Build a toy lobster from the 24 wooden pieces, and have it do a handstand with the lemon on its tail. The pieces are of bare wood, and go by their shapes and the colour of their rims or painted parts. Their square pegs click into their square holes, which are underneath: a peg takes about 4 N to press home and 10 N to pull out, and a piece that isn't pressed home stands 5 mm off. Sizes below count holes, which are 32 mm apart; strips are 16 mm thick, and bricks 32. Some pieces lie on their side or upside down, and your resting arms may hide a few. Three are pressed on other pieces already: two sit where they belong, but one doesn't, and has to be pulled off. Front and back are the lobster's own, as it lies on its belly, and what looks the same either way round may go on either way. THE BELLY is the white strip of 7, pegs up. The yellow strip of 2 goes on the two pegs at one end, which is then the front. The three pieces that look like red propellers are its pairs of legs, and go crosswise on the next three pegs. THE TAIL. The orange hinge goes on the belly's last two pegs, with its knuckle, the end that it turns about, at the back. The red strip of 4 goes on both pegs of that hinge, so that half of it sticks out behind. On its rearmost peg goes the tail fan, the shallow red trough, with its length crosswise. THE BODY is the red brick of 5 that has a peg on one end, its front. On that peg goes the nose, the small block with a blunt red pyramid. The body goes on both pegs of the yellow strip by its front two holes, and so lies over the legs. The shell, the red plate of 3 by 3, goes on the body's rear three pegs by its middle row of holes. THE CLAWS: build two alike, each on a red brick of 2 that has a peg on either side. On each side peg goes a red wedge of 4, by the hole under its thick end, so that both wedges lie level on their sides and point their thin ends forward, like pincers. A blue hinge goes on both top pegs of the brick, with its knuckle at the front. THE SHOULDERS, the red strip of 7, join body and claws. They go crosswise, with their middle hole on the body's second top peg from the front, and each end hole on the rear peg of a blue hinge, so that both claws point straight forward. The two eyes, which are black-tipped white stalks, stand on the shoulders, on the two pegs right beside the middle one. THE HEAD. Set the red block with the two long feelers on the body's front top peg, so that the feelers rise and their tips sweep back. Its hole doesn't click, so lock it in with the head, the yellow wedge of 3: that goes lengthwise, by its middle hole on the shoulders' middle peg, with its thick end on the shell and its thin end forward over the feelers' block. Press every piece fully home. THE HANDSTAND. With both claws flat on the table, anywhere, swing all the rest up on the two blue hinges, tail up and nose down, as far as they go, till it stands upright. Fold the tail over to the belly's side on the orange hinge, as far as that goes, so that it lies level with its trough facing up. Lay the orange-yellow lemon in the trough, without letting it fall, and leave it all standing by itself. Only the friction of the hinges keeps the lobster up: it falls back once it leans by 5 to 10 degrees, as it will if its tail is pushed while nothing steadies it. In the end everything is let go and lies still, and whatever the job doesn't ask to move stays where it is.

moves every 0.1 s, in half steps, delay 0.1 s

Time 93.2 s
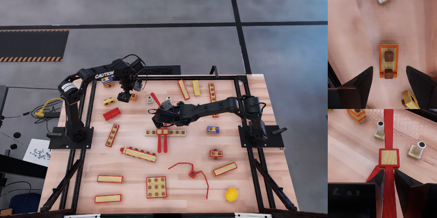C565 R503736355466577554585500553013 L454744386500600500477500403049

R508502477500512500490
R508504477500512500490
R507504475500514500490
R508504472498516501490
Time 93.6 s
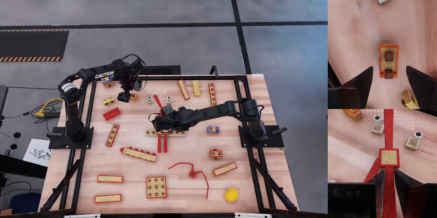C565 R505736350471577557589500545013 L454744386500600500477500403049

R510504472498516501490
R510504472498516501490
R508502477500512500490
R508502477500512500490
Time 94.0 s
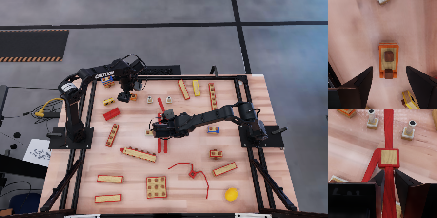C565 R507737344477577560594500535013 L454744386500600500477500403049

R507504475499514498490
R509504474498516501490
R508506472498514501490
R508506472498514501490
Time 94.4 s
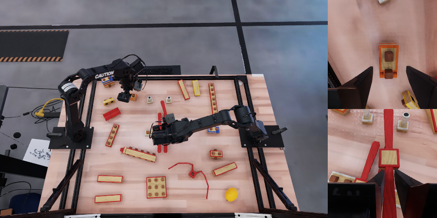C565 R509737339483577562597500526013 L454744386500600500477500403049

R507504475500514500490
R508504477500512500490
R508504477500512500490
R508506479500512500490
